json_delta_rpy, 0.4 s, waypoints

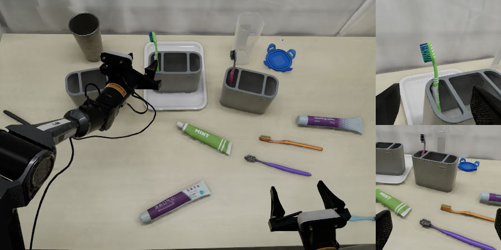R 177 -277 189, 95 13 -29, 15 -99 4, 99. L 518 91 165, 89 -35 -28, -34 -94 11, 65. Camera 0 -8 879, 43 -3 -90, 2 -100 5

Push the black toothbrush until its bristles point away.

{"right": {"position": {"x": 0.0, "y": -0.1, "z": 0.0}}, "left": {"position": {"x": -35.4, "y": 108.2, "z": 19.4}, "rotation": {"roll": 29.5, "pitch": 10.7, "yaw": 1.0}}}
